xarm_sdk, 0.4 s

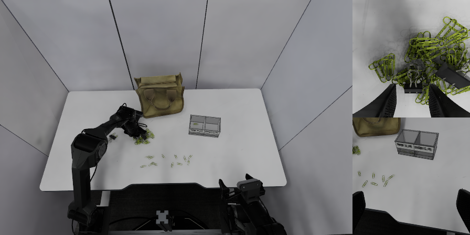R 101 -261 252, 82 22 -52, 20 -97 -10, 99. L 392 170 35, -1 1 -100, -31 -95 0, 33. Camera -92 -46 1030, 51 0 -86, -1 -100 0
right.set_servo_cartesian([100.8, -261.3, 252.2, -169.6, -57.9, 2.9])
right.set_gripper_position(850)
left.set_servo_cartesian([391.9, 169.7, 34.9, -179.9, 0.5, -18.2])
left.set_gripper_position(286)

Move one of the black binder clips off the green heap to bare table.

left.set_servo_cartesian([388.9, 169.8, 28.7, -179.8, 1.0, -18.3])
left.set_gripper_position(297)
